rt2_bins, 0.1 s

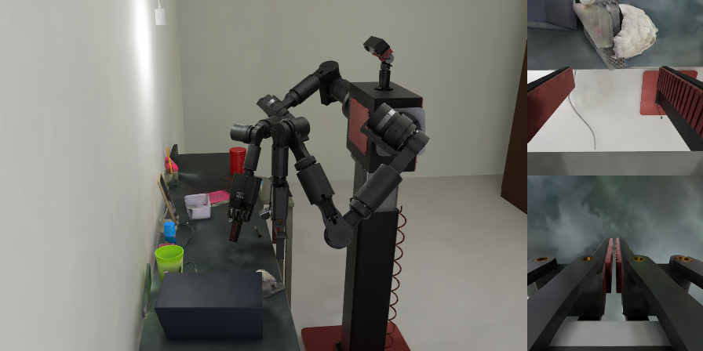R 494 219 46, 26 35 -90, 81 -59 0, 3. L 376 471 121, 1 2 -100, -1 -100 -2, 86. Camera 548 1776 839, -9 -93 -34, -100 10 0

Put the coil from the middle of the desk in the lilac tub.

0 148 98 132 122 133 122 255 128 128 128 128 128 128 0
